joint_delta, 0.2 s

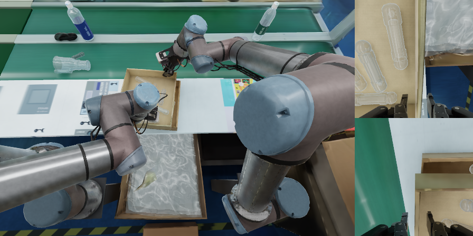R joints 105 -60 94 -133 -67 -65, 590 25 108, 5 43 -90, -99 12 0, 31. L joints 26 -92 126 -102 -77 -150, 310 195 111, 6 43 -90, -99 12 -1, 32. Camera 69 -8 777, 36 -3 -93, -3 -100 2

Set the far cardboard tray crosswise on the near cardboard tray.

R485462497547503484500 L487484452565495487499
